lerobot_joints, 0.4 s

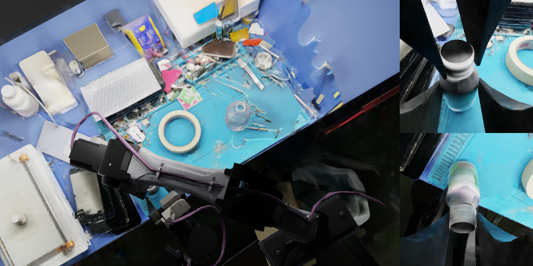R joints 43 125 110 -74 0 9, 285 27 97, 2 0 -100, 55 -84 1, 31. L joints -66 118 25 84 -75 -8, 273 23 59, 99 15 -4, 15 -99 -1, 42. Camera 111 -7 1306, 17 -10 -98, -51 -86 0
{"right_j1.pos": 42.7, "right_j2.pos": 124.5, "right_j3.pos": 109.7, "right_j4.pos": -74.3, "right_j5.pos": 0.4, "right_j6.pos": 9.2, "right_grip.pos": 36, "left_j1.pos": -66.4, "left_j2.pos": 118.3, "left_j3.pos": 25.3, "left_j4.pos": 83.8, "left_j5.pos": -74.7, "left_j6.pos": -8.0, "left_grip.pos": 49}

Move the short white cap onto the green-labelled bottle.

{"right_j1.pos": 40.9, "right_j2.pos": 123.8, "right_j3.pos": 107.9, "right_j4.pos": -73.8, "right_j5.pos": 0.3, "right_j6.pos": 27.3, "right_grip.pos": 0, "left_j1.pos": -66.9, "left_j2.pos": 118.4, "left_j3.pos": 25.4, "left_j4.pos": 83.7, "left_j5.pos": -74.8, "left_j6.pos": -7.7, "left_grip.pos": 0}
